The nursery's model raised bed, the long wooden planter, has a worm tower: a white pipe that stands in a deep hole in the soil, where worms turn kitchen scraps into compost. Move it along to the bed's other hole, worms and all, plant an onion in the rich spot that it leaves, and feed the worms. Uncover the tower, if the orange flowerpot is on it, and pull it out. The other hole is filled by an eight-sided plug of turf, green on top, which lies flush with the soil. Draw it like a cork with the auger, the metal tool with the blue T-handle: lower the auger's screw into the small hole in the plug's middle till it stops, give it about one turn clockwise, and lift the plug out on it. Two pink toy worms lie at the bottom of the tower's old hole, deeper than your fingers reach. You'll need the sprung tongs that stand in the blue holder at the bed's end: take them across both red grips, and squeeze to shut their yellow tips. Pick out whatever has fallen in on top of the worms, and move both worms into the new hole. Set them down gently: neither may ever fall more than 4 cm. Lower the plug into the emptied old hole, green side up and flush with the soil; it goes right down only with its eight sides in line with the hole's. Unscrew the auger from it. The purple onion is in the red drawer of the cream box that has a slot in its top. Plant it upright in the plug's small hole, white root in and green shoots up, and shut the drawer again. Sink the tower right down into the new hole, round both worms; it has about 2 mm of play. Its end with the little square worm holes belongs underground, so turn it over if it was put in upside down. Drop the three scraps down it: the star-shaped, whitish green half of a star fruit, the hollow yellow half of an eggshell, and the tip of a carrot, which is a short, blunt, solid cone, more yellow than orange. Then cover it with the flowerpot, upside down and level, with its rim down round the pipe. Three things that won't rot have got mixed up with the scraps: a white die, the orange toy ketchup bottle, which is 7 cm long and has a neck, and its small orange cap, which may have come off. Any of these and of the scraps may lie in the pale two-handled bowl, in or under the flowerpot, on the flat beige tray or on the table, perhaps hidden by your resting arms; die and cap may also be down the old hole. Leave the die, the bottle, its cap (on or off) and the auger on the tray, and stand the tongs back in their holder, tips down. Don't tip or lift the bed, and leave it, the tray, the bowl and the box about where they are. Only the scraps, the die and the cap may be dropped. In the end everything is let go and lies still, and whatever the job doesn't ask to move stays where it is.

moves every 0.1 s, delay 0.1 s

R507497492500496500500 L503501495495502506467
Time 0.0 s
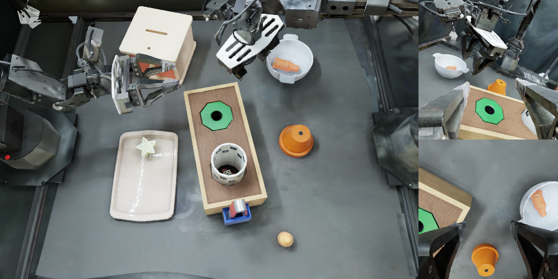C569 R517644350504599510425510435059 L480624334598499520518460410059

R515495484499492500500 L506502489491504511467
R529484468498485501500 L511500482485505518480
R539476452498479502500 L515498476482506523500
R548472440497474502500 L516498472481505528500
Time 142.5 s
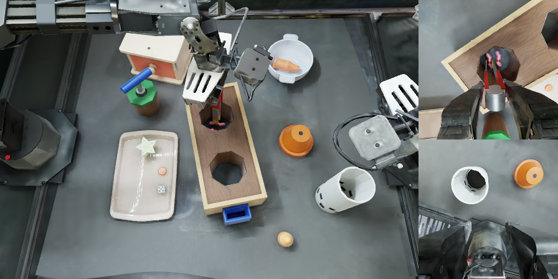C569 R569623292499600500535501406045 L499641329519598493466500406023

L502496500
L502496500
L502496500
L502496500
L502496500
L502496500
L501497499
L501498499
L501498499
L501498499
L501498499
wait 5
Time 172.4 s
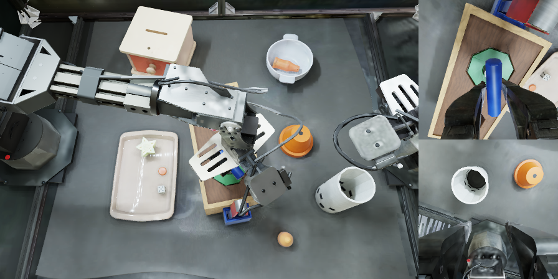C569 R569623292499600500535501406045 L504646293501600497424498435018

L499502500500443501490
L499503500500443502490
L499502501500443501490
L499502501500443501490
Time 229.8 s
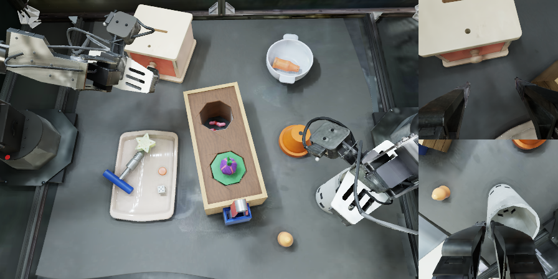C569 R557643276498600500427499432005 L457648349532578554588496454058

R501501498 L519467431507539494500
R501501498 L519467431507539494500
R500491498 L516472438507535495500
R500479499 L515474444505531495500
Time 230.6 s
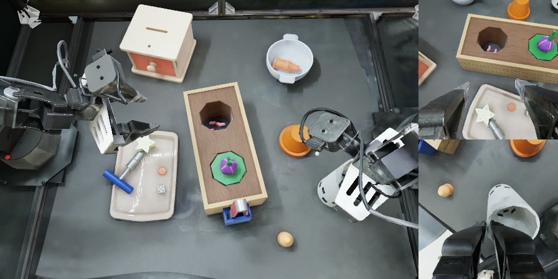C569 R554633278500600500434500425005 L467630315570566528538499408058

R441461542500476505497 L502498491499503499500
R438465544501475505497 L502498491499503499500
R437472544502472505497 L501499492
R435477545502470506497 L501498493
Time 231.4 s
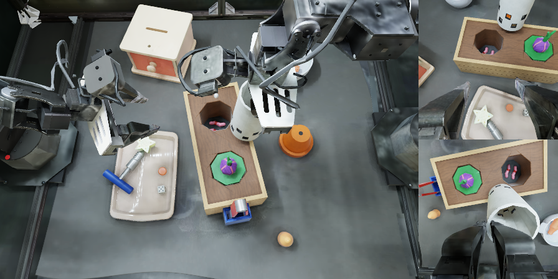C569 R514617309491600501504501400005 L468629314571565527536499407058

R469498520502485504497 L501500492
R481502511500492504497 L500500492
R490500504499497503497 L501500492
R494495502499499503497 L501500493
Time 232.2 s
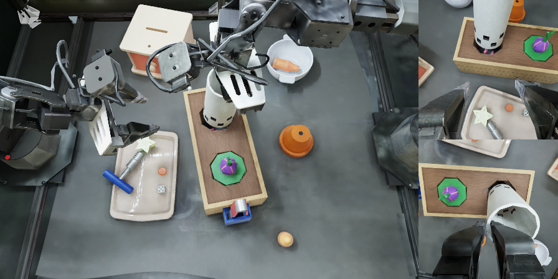C569 R504619316489599501524504403005 L468629314571565527536499407058

R498492500499500503497 L500500493
R498492501 L501500493
R498492501 L500501493
R498492501 L500500493
R498493501 L500500493
R498492501 L500500493
R498492500 L500500493
R498492500 L501500492
R498493500 L501501493
R498492500 L500501495
R498492501 L500501495
R498492501 L501500495
R498492501 L501500495
R498493501 L501500495
R499492500 L500501495
R499492501 L500501495
R499493500 L500501495
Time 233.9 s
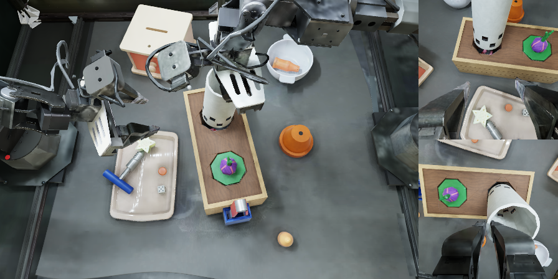C569 R503619316489599501524503403005 L468629314571565526536499407058

R498493500 L500501495
R498493500 L500501495
R499494501 L500501496
R499493500 L500500498
R499494500
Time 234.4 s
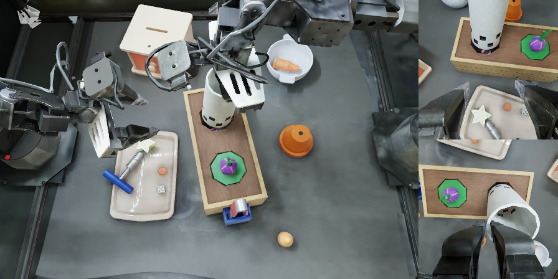C569 R503619316488599501524503403005 L468629313571565526535499406058

R499495501
R499494500
R499494500
R500494501
R499495500
R499494501
R499493500
R499494500
R499493500
R498497501
R497501502
R497501502
hold
R501503500
R501505500
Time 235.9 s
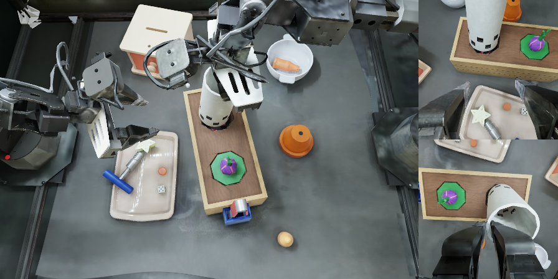C569 R502619317487599501523504403005 L468629312571565525534499406058

R501506500
R501504500
R503502500
R504502500
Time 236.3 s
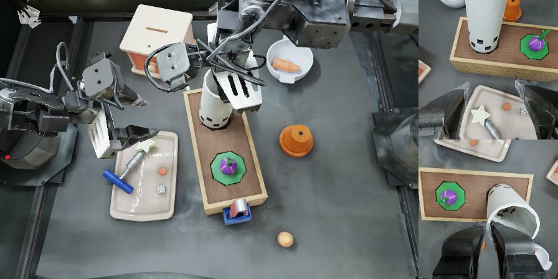C569 R502621317487599501523504403005 L468629312571565525534499406058

R505501500
R505498500
R502498500499500501497
R499498501499500500497
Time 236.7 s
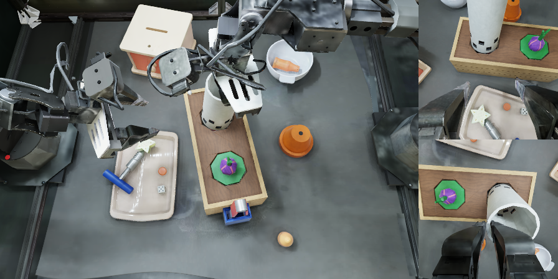C569 R503623317488599500524503403005 L468629312571565525534499406058

R496499501499500497497
R492501502499500494497
R490504502499500493497
R489505502499500493497
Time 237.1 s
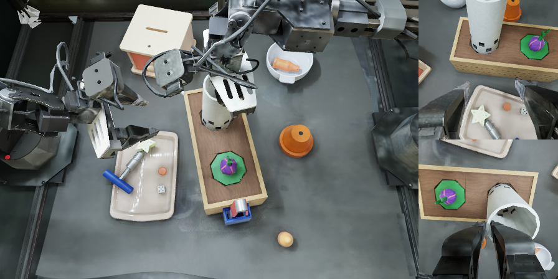C569 R501624317493600499524501403005 L468629312571565525534499406058

R492502501499500495497
R497499501
R499498500
R499497500
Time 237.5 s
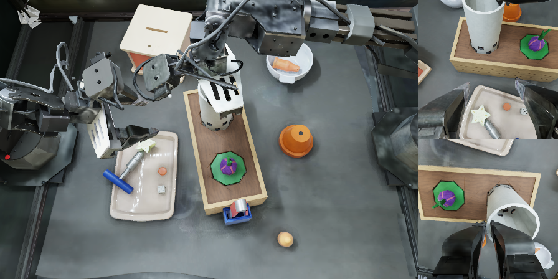C569 R499626317499600499524499403005 L468629312571565525534499406058

R499498501
R500497501
R499497501
R499497500
R499497500
R500497500
R500497500
R499497501
R499497500
R500497500
R500497501
R499497500
R499505500
R500513500
R500524500
R501529500
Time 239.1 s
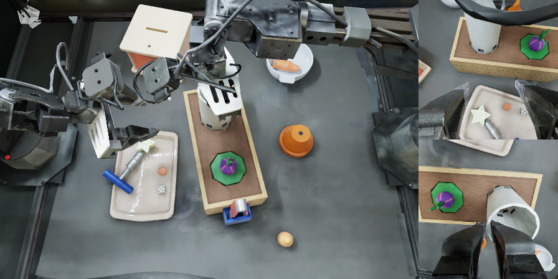C569 R499629317499600499524499403005 L468629312571565525534499406058

R501527500
R501522500
R501516500
R501512500
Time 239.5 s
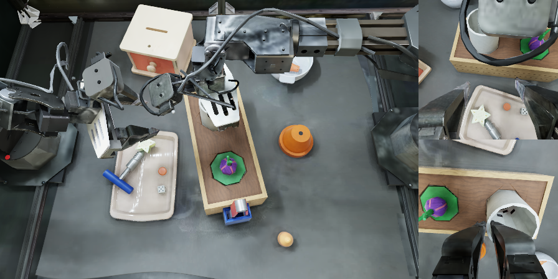C569 R499639317499600498524499403005 L468629312571565525534499406058

R501506500
hold
hold
hold
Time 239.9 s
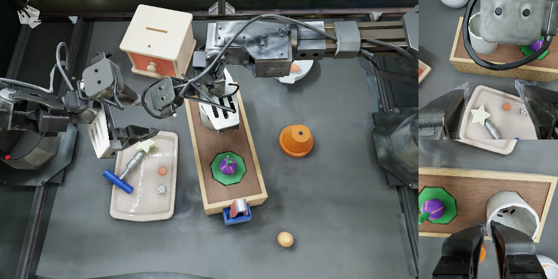C569 R499641317499600498524499403005 L468629312571565525534499406058

hold
hold
hold
hold
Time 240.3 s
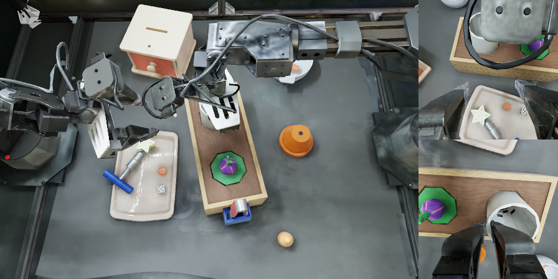C569 R499641317498600498524499403005 L468629312571565525534499406058

hold
R500500501500500500540
R500501501500500500540
R500500501500501500539
R500499500500501500520
R500498500500500500507
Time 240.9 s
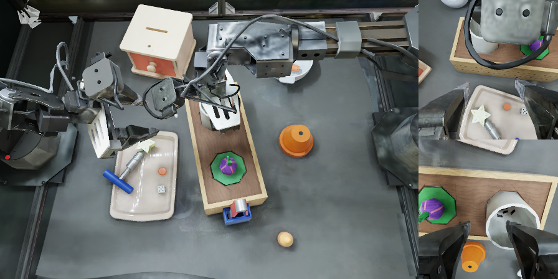C569 R499642317498600498524499403050 L468629312571565525534499406058

hold
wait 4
R500488501
R500477501
R501465497500499501500 L498507500497497504500
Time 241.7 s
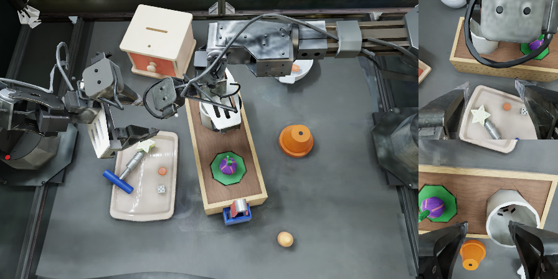C569 R499640317500600498524498403054 L468629312571565525534499406058

R503457494500498502500 L496513500495495508500
R512465477500492502500 L491523501490488514500
R521474461501487503500 L487531503486481519500
R531486440501480502500 L485536504483476522500
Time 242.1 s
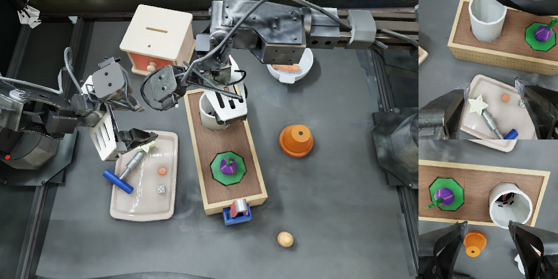C569 R502630315500600499528499404054 L465635312561575525543496410058

R538491430501476501500 L484539504481474524500
R541496427500475501500 L484540503479472524500
R542498428500475501500 L484538503479471524500
R541508430500475501500 L486534501479472521500
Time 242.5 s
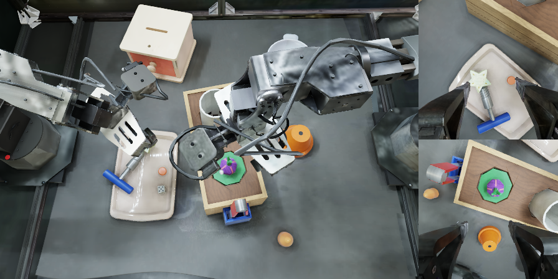C569 R514628291500600499553500415054 L459650313528594520570495428058

R540518434501476501500 L487532501479474518500
R535536440500478501500 L491523500484479513500
R532548447500480500500 L495515500488484508500
R525556459500484500500 L498507499493491504500
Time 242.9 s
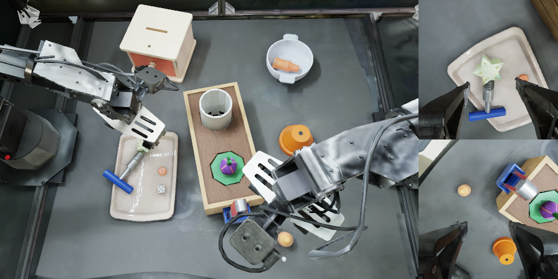C569 R526637269499600500575500434054 L454661314503600504588499452058

R521560467501487500500 L500502500497496501500
R515551477501491499500
R511539484501494499500
R508523491501496499500
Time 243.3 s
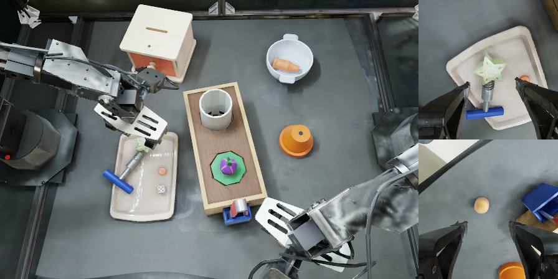C569 R532654258498600500583501445054 L454662314501600501590500456058

R505513495 L501498501
R505507497
R504505498
R504505497
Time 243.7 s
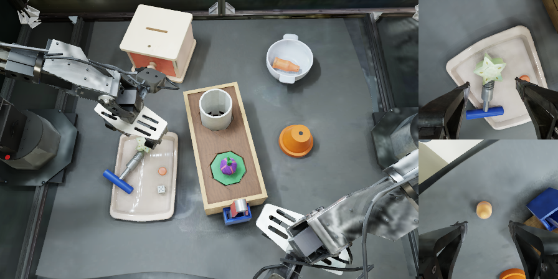C569 R532657257498600500585501447054 L454662314501600500590500456058

R503504498
R502503498
R502503499
R502503499
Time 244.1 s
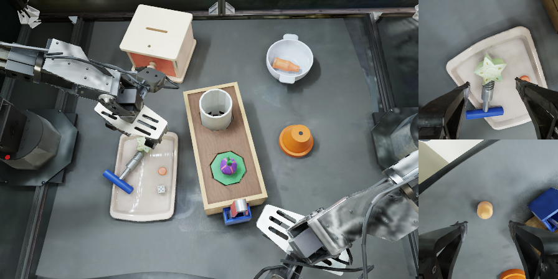C569 R533658257499600500585501447054 L454662314501600500590499456058

R503504499
R503504498
R502503498
R502503498
R502503498
R502503498
R502503498
R502502498
R502503498
R502502499
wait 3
L501502500500490500500
L501505500500480500500
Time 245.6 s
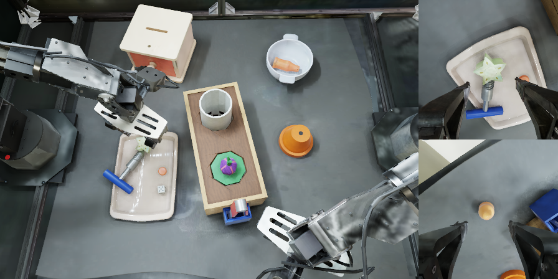C569 R533658257499600500585501448054 L454662314501600500591499458058

L500509502500467501500
L498513503500459501500
L495521502499468502500
L494528501499480503500
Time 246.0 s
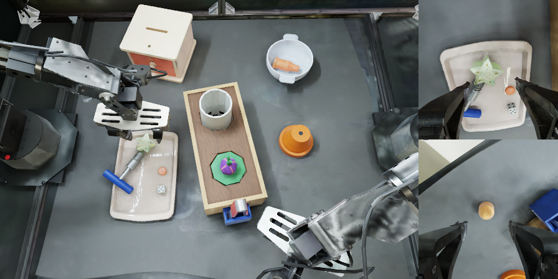C569 R533658257499600500585501448054 L456663315503600500600497496058

L493532500500490503500
L493534500500495503500
L493524499500498503500
L493513499
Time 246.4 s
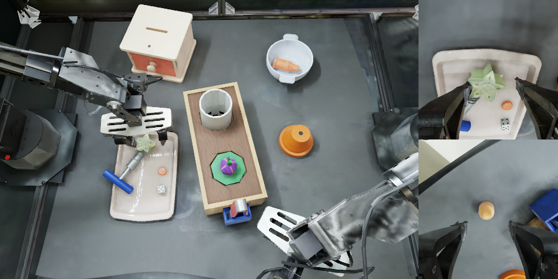C569 R533658257499600500585501448054 L456672315503600500600497509058

L492507499500500503500
L492506499
L492506499
L492506499500499503500
L492506499
L492506499500500503500
L492506499
L492506499
L492506499
L493505498
L492506499
L493506499
L492506499
L493506499
L493506499500500503465
L492506499500500503465
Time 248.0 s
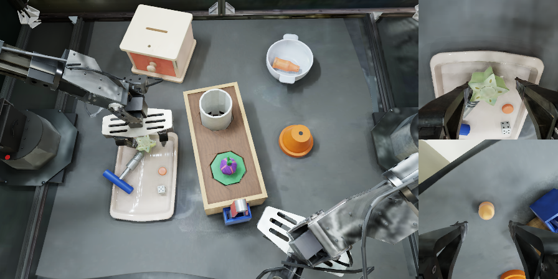C569 R533658257499600500585501448054 L456673315503600500600497509052

L493506499500499503477
L492506499500499503477
L493506499500500503477
L493505499
L493506499
L493506499
L493506499
L493493499
L494481499
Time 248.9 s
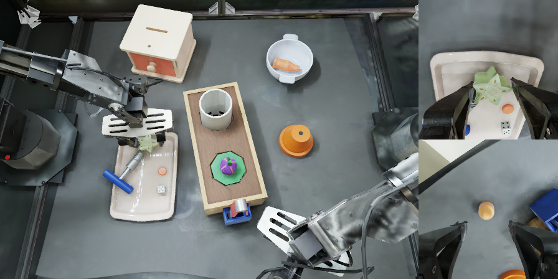C569 R533658257499600500585501448054 L456673315503600500600497509046

L510458501500499501490
L525442502
L537433504500498500490
L543432505
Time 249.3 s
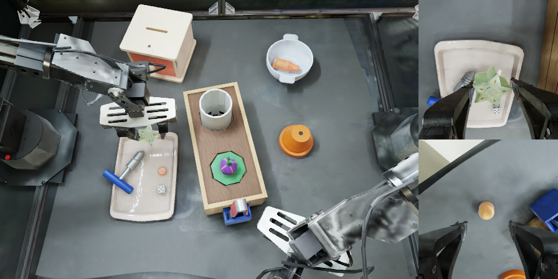C569 R533658257499600500585501448054 L461657315502600500600498510046

L547439506500496501490
L548446509500494502490
L553464515500490502490
L559478521500486502490
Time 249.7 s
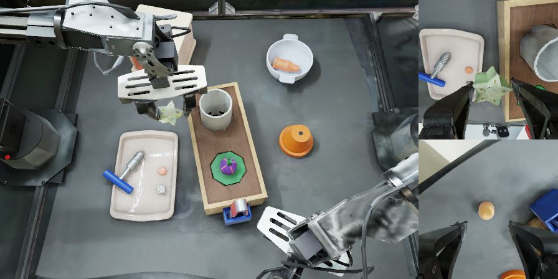C569 R533658257499600500585501448054 L478636318502600500599498514046

L553495522500485502490
L547502521500486501490
L529512513500491500490
L514519506500495500490
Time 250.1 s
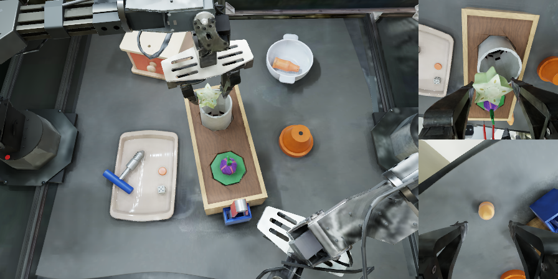C569 R533658257499600500585501448054 L496633324500600500595500530046

L505514501
L501509499
L498505499
L497504499
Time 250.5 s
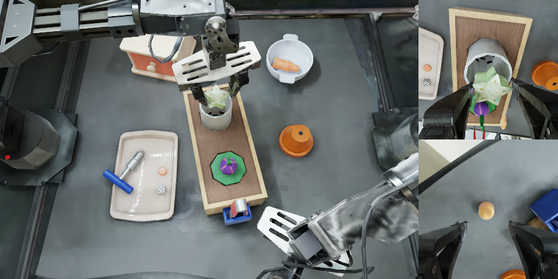C569 R533658257499600500585501448054 L499636325502600500595498532046

L497504498
L497504499
L497504498
L497503499
L497504499
L497503499
L497504499
L497504499
L497504498
L497504499
L497503500
L497502498
L498502499
L498502499
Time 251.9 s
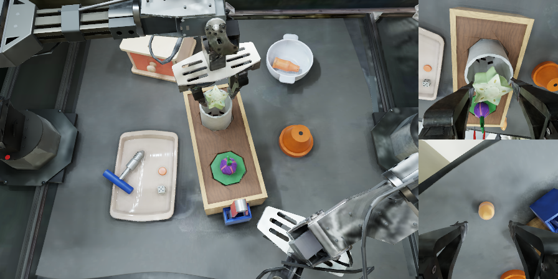C569 R533658257499600500585501448054 L499637325502600500595499533046

L498502499
R500509501 L498502499500499501514
R502519501 L498502499500499501513
R501530501 L498502499500500501510
R501535501 L498501499
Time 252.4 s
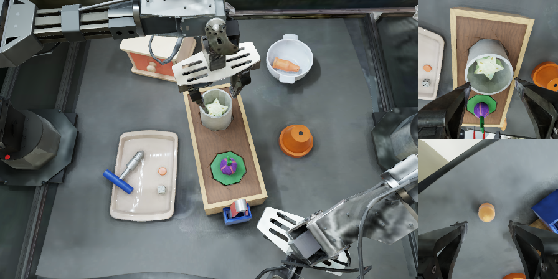C569 R533662257499600500585501448054 L499637325501600500594499533057

R500533501 L498501499
R500530501 L498502499
R500518500 L498496499
R501508501 L498490499
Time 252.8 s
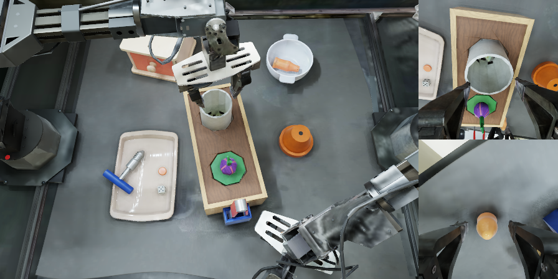C569 R534672257499600500585501448054 L499637325501600500594499533057

R501503502 L499486500
R500502502 L501484499
L501489499
L501494499
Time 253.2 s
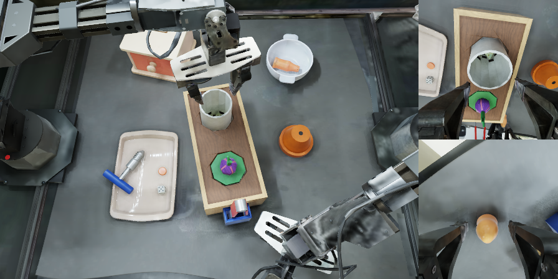C569 R534673257499600500585501448054 L498633325501600500594500533057

R500502501 L501497499
L500498499
hold
hold
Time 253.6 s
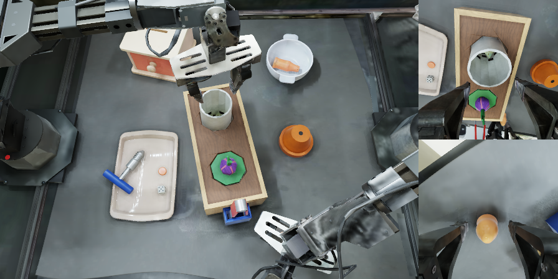C569 R534673257499600500585501448054 L498632325501600500594499533057

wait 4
R500500500500501500460 L495500493500506500479
R501499500500500500460 L491500489500512500479
R500499500500500500470 L477501477500524500488
R500499501500500500484 L468499467500534499500
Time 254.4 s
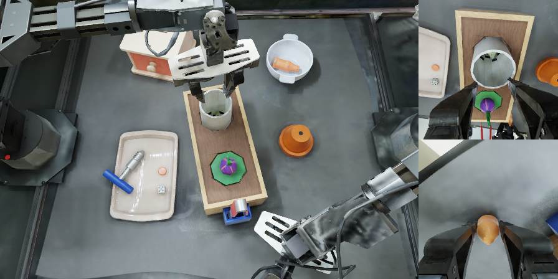C569 R534674257499600500585501447027 L496633324499600500597501524038

R501500500500500500485 L456508463500537499500
R500500501500500500485 L450517465500535499500
R500500501500500500485 L446528473500529499500
L444535479500524499500
